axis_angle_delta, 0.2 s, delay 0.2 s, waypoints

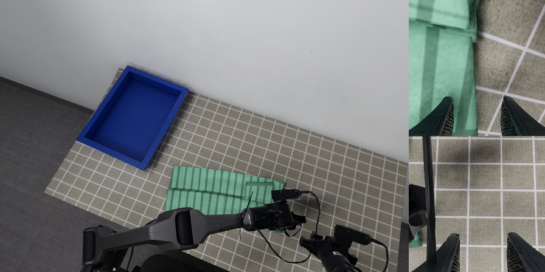R 241 -304 127, 48 2 -88, 1 -100 -1, 31. L 264 -210 23, 9 -24 -97, 34 -91 26, 32. Camera 98 3 953, 37 13 -92, 34 -94 0

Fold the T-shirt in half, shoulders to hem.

right position: 0.0 0.1 0.0; rotation: -0.05 -0.60 0.80 0.8; gripper: 3.2
left position: -0.5 0.1 -1.2; rotation: 0.81 0.28 -0.52 1.6; gripper: 0.0
